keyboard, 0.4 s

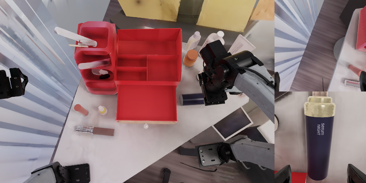R 251 699 199, 1 100 -2, 12 -2 -99, 68. L -355 502 177, -5 89 46, 99 0 11, 98. Camera 798, 0 96 28, 100 0 0

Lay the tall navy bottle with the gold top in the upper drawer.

R> d10 f6 w4 e2 j1
